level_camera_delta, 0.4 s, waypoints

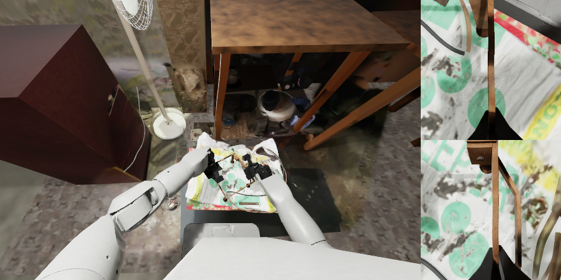R 221 915 319, -23 89 40, 88 0 48, 4. L 22 917 258, 22 88 -42, -88 -1 -48, 4. Base. Camera 1072, -1 86 51, 100 1 0

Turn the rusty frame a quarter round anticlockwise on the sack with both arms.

R465494542501446500496 L514495458500446500496
